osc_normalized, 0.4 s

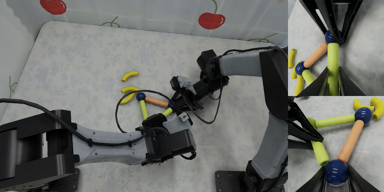R 248 -92 22, -32 77 -55, 94 21 -25, 34. L 199 -46 34, 73 -13 -67, -63 -53 -57, 16. Camera -11 2 696, 40 2 -92, 2 -100 -1

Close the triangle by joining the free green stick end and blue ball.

[0.024, -0.045, 0.098, -0.132, -0.019, -0.002, 1.00, -0.022, -0.050, 0.018, -0.006, 0.005, -0.038, 1.00]
